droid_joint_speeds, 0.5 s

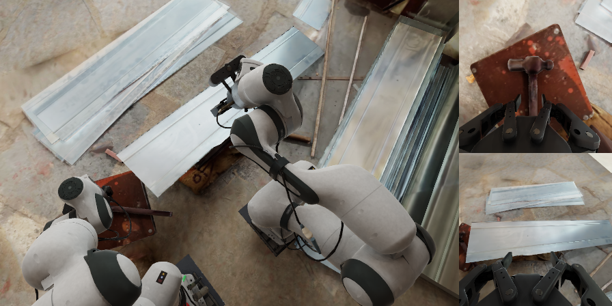R joints -1 -65 -10 -163 -5 126 -7, 345 -303 535, 47 3 -88, 1 -100 -3, 89. L joints 27 -2 -28 -157 10 158 -55, 406 253 238, 5 9 -99, 70 -71 -3, 54. Camera -17 -17 1343, 25 -21 -94, -64 -77 0

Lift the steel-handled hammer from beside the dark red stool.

[0.00, 0.00, 0.00, 0.00, 0.00, 0.00, 0.00, 0.00, 0.03, 0.11, 0.02, 0.01, 0.19, 0.08, -0.13, 0.39]
